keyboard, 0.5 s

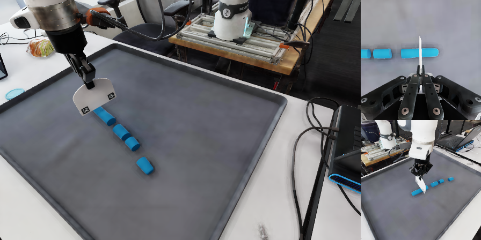R -274 331 466, -3 100 5, -69 -5 72, 3. Camera 461, -4 72 69, 100 6 0

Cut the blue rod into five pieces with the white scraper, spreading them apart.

> a2 w2 x3
